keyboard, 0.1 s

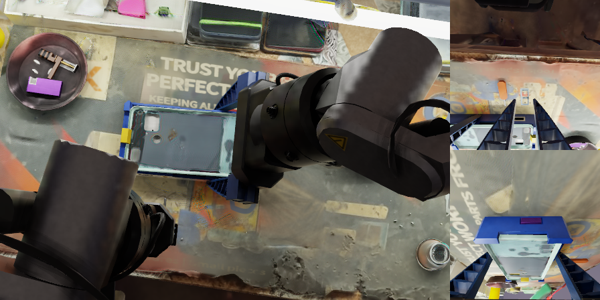R -10 772 158, -49 87 5, -10 0 -100, 88. L -113 749 64, 1 100 8, -100 0 7, 25. Camera 789, 0 98 19, 100 0 0

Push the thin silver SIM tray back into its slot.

R> x13 L> f10
